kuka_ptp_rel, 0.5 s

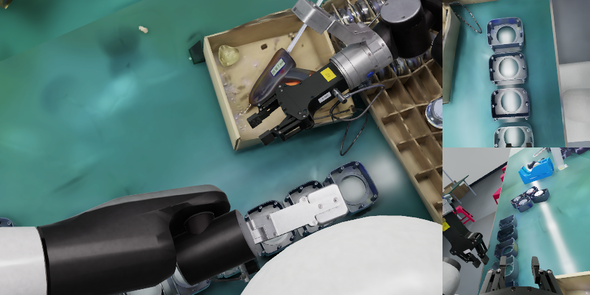R joints 61 61 -88 -79 78 6 71, 374 -124 167, -12 97 -21, 86 0 -51, 37. L joints -101 18 114 -123 -102 53 18, 234 -27 114, 6 -24 -97, -100 4 -7, 21. Camera 123 66 1074, 26 -12 -96, -43 -90 0

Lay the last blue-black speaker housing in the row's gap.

END
